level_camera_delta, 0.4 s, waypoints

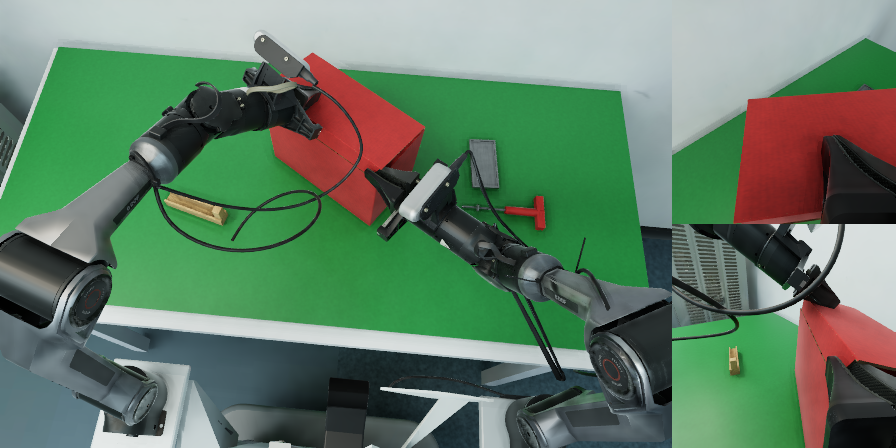R 64 666 352, -75 8 65, 65 -8 76, 7. L -33 645 477, 59 56 58, 70 1 -72, 0. Camera 861, 0 93 38, 100 0 0

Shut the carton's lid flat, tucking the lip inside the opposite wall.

R516501488496500503496 L495526498493501505500
